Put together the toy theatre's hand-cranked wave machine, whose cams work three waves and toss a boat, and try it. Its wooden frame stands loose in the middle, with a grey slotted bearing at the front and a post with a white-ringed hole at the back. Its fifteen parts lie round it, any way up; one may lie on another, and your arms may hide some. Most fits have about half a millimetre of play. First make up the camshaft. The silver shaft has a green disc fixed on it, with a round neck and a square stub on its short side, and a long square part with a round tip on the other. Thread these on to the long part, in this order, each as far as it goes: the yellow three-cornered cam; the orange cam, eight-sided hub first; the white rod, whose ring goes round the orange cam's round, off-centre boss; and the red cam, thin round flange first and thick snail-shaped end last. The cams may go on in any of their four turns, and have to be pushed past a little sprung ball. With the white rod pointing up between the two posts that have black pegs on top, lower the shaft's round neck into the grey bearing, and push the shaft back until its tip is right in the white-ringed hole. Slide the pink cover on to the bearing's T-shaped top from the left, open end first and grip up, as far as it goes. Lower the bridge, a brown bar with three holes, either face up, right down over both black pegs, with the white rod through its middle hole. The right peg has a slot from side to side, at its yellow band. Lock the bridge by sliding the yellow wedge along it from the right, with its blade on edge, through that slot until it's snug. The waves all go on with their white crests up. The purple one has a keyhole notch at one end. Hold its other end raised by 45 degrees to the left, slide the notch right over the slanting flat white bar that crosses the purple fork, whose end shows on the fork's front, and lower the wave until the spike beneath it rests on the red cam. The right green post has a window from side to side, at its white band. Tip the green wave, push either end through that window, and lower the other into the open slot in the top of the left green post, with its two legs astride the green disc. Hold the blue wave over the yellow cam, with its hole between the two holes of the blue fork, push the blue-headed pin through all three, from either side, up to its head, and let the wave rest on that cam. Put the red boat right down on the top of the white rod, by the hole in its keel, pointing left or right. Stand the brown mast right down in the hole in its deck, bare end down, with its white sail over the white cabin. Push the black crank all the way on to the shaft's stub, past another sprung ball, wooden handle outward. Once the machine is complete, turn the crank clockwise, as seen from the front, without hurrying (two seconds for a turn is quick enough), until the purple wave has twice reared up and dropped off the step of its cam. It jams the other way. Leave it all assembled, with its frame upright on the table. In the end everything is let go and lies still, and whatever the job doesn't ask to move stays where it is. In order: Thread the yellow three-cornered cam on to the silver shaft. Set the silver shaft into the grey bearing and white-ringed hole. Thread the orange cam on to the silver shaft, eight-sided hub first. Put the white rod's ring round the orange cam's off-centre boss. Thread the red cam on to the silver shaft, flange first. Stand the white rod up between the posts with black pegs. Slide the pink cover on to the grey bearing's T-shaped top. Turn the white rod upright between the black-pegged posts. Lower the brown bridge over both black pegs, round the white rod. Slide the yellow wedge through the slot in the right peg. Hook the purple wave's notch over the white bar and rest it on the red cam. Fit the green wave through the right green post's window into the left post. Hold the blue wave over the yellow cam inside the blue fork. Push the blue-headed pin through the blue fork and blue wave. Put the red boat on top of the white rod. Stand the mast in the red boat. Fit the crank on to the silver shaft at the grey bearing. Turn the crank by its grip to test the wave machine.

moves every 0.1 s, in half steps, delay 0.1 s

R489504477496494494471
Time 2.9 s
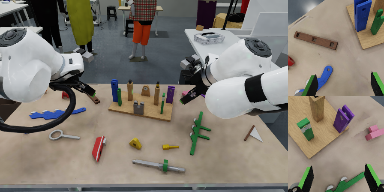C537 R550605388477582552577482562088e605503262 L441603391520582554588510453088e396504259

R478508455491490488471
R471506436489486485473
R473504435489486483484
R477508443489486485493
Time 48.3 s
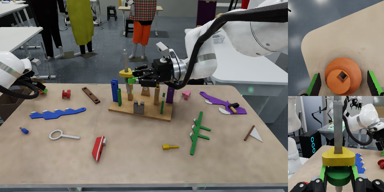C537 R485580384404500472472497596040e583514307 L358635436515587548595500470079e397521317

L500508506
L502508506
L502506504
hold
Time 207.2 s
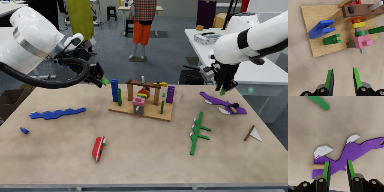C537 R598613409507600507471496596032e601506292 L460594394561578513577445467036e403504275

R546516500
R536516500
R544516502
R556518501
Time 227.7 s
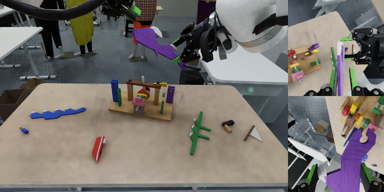C537 R529559397441568544494551414072e614504263 L495526393578559521561435454024e405504269

R492488494498506508490
R490486493498506508490
R490488493498506508490
R496492496
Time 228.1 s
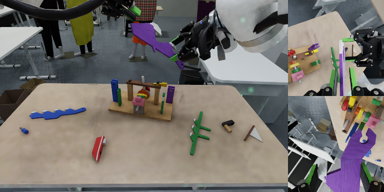C537 R527558397440566545488548413072e614504262 L495526393578559521561435454024e405504269

R498496496
R500498496
R500496498
hold
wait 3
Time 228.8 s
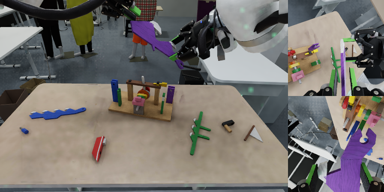C537 R527557396439565546487548413072e614504262 L495526393578559521561435454024e405504269

hold
hold
L514512505500502498500
L524522507
L525522511
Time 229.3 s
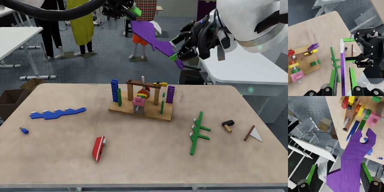C537 R527557396439565546487548413072e614504262 L497528393579558519560434454024e405504269

L521514511
L518508507
L518510507
L516510507
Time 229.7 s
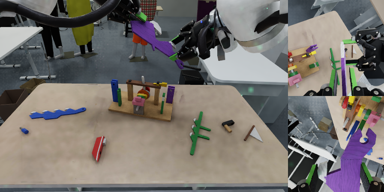C537 R527557396439565546487548413072e614504262 L501531394579558520560434454024e406504271

L514506507
L512506507
L512506507
L510506507
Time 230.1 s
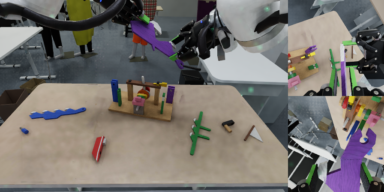C537 R527557396439565546487548413072e614504262 L503533395579558520559434454024e406504273

L508502504
L504502504
L502500504500500500476
L502500504500500500476
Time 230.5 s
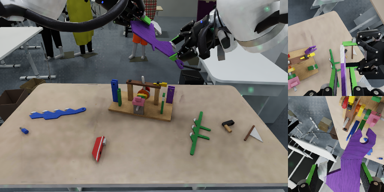C537 R527557396439565546487548413072e614504262 L504533395579558520559434454022e407504273

L502500504500500500480
L502500504500500500490
L502500502500500500493
L500500502500500500494
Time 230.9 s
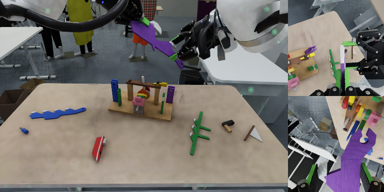C537 R527557397439565546486548413072e614504262 L504533395579558520559434453007e407504274

L500500502500500500494
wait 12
R498502498498500498514
R498500498498500498512
R498500498500500498512
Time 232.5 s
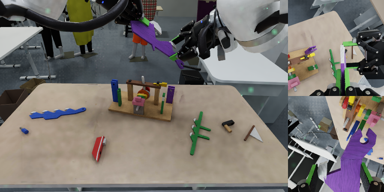C537 R527557396440566545487548413075e614504262 L504533396579558519559434454007e407504274

R504500504500502500506
R508502504 L500500496
hold
hold
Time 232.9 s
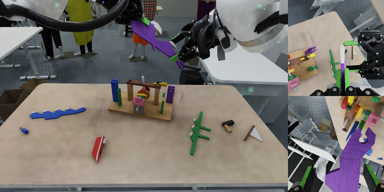C537 R527557396440566545487548413085e615504261 L504533396579558520559434454007e407504275

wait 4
R517482489 L505500514510512505494
R535462476 L510500531520524509494
R540458454506490492500 L514500545519530511494
R533470444515480485500 L516504545519530511494
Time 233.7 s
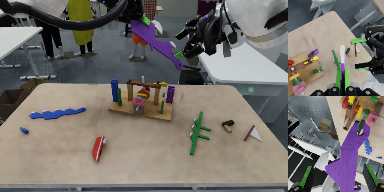C537 R531552393440566545488549414085e617505257 L505533399579560516556442441007e407505279

R519488443519476481500 L514508537520530509494
R515492443519476479500 L514512533522530509494
R513494439517476479500 L512520533522530507494
R511494438517476479500 L512522533520530507494
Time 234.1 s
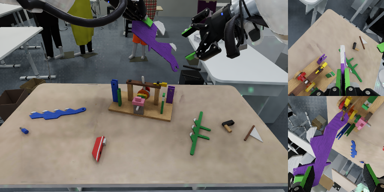C537 R535548380442569544514561422085e624510245 L507537407577563507542458419007e409509294

R511496440519474479500 L511526529520532507494
R513496441519474479500 L510526531520532507494
R513502441517474481500 L511526529520530505494
R515510441517472481500 L511528527520530505494
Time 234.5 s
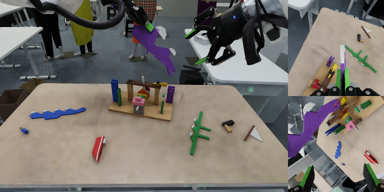C537 R537547369445571543535567434085e628514237 L509542412575566500526471408007e410513304

R516534465517472481500 L511528525520532503494
R517550485517472481500 L511528527518532503494
R511558513517472483500 L509530528518532503494
R507552524519472483500 L511530527520532503494
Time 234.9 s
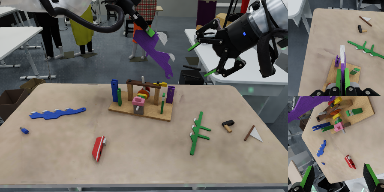C537 R541554362447575541557567452085e633518234 L510548416573568493503486401007e412520314

R504552536517472483500 L511530523518532501494
R504550538517472481500 L511532521518534501494
R504548540517470483500 L509540514512524499494
R502546540517470483500 L514548509506510500494
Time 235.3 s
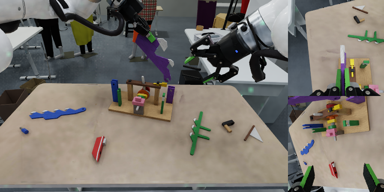C537 R543565369449577539574562475085e633514241 L512555420569570485480499402007e415529323

R504546542515470483500 L508532500
R502546542515470483500 L504508498
R501526526509482490500 L498494500
R499522522508486492500
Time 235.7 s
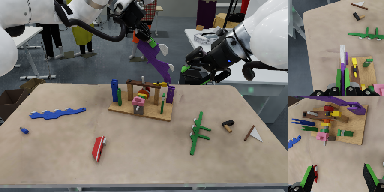C537 R544574376451579537585553497085e632510251 L513560421569571485477501403007e415530325

R501522520510482491500 L502504502
R501530526509482490500 L504502502
R499520520504488494500
R499510514504492496500
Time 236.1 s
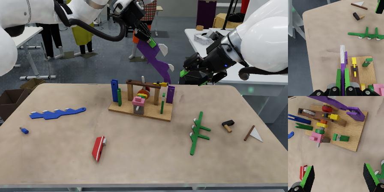C537 R544579380452580536587548510085e631509256 L513560421569571484477500403007e415530325

R501512512506490494500
R501518514504490494500
R497514514504492496500
R497510512504492496500
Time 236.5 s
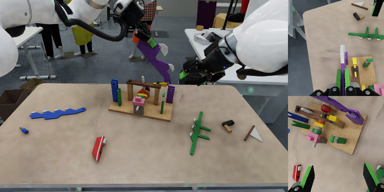C537 R545582383453581536588544517085e630508259 L513560421569571484478500403007e416530325

R499510510504492496500
R499514512504494496500
R497508510
R498504506
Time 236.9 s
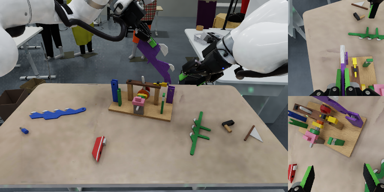C537 R545584384454581536589541522085e629507261 L514560421569571484478500403007e416530325

hold
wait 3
L500506500500500498494
L498512500500500496494
L498516498
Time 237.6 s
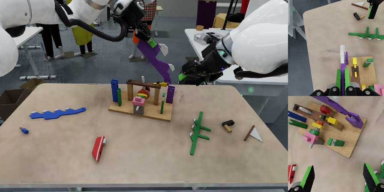C537 R545584385454581536589541522085e629507262 L514561421569571485478501403007e415530325

L498512496
L500508496
L500510498
L498514500
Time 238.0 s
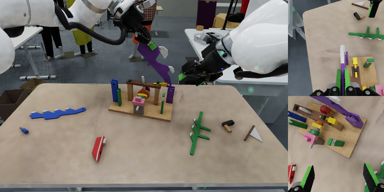C537 R545584385454581536589541522085e629507262 L514563421570570485478501403007e415529324

L498514500
L502510496
L506510494
L506504496
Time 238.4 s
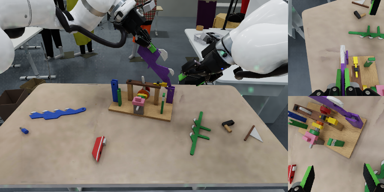C537 R545584385454581536589541522085e629507262 L514566421570570485478501403007e415529324

L506506496
L508508496
L508508496
L508508496
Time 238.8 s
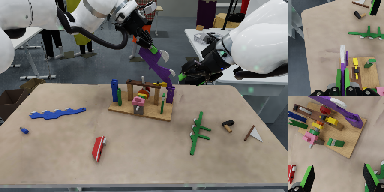C537 R545584385454581536589541522085e629507262 L516568420570570485478501403007e415529324

L506508498
L506508498
L508510498
L508510498
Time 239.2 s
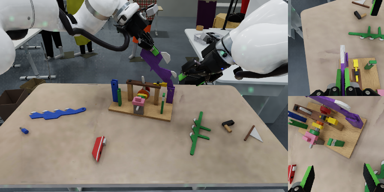C537 R545584385454581536589541522085e629507262 L517569420570570485478501403007e415529324

L506506498
L502504498
hold
hold
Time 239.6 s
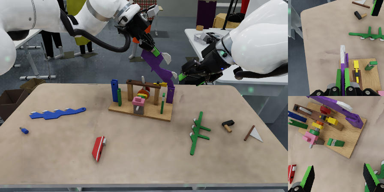C537 R545584385454581536589541522085e629507262 L518570420570570485478501403007e416530324

hold
hold
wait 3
L488508501498502492494
L476512505497502484494
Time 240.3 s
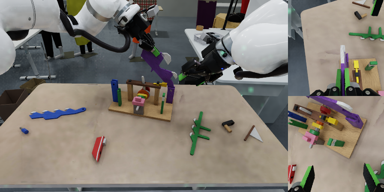C537 R545584385454581536589541522085e629507262 L518570420571569485478501403007e415529324

L466518506495500480494
L470518504497500482494
L476516503497500482494
L476516505497500480494
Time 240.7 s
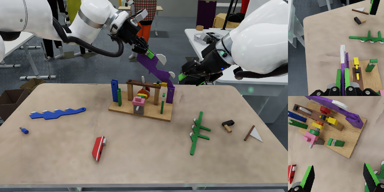C537 R545584385454581536589541522085e629507262 L512573422579559482477501403007e410528324

L474518505495500480494
L476518505495500480494
L478518505497500482494
L478520505497500480494
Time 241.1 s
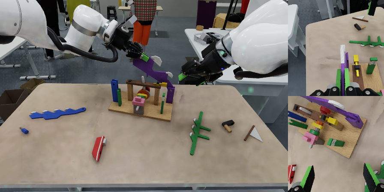C537 R545584385454581536589541522085e629507262 L506578423587545481478501402007e404529326

L480520503495502480494
L480520505495502480494
L482520505495502482494
L482520503497500482494
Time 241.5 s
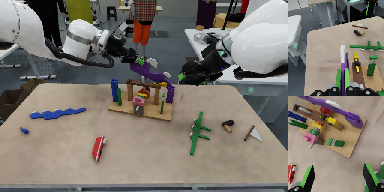C537 R545584385454581536589541522085e629507262 L501583424592533479478501403007e399532329

L482522503497500480494
L482524503495500480494
L484522503495500482494
L488518503497500486494
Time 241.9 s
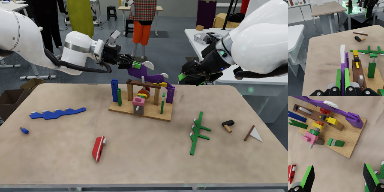C537 R545584385454581536589541522085e629507262 L498589425596519479478501402007e395536332

L492512502499500488494
L496504500500502492494
L496504500498502494494
L496504502498500494494
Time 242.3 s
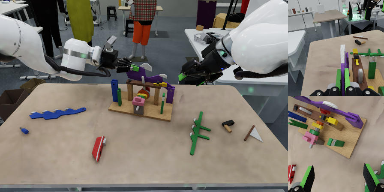C537 R545584385454581536589541522085e629507262 L496591425597514478478501402007e393539334

L494508502499500490494
L494510502499500490494
L494508502498500492494
hold
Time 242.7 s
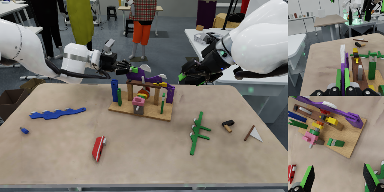C537 R545584385454581536589541522085e629507262 L495593425597508479478501402007e392541335

hold
hold
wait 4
L498502502498500496494
L496508502
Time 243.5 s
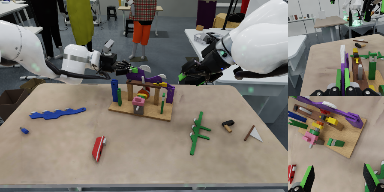C537 R545584385454581536589541522085e629507262 L495593425597507478478501402007e391542336

L494512502498500494494
L496512502500500494494
L496512502500500494494
L496512502498500494494
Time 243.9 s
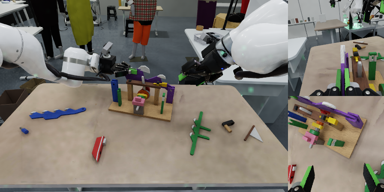C537 R545584385454581536589541522085e629507262 L494595425598503478478501402007e391544337

L498508502
hold
hold
hold
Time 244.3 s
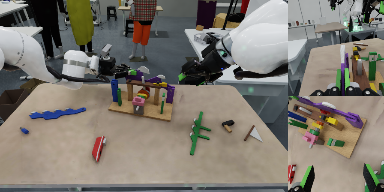C537 R545584385454581536589541522085e629507262 L494596426598500478478501402007e390546338

L500500500500500502514
L500502500500500502510
L500502500500500502509
hold
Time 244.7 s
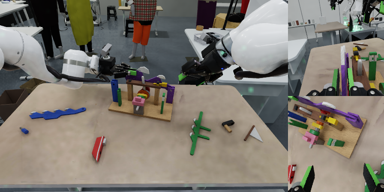C537 R545584385454581536589541522085e629507262 L494596426598501478478501402017e390545338

hold
hold
hold
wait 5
R514520501490506495460 L472498507
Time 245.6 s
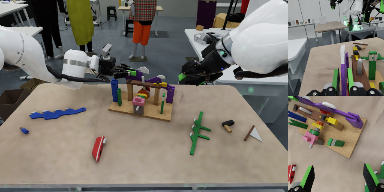C537 R545584385454581536589541522085e628507262 L494596426598501478478501402016e390545337

R530542504480514491460 L443498513
R536546508479516489460 L421496516
R530536510483514489460 L425496514
R528534503485514489465 L435498515
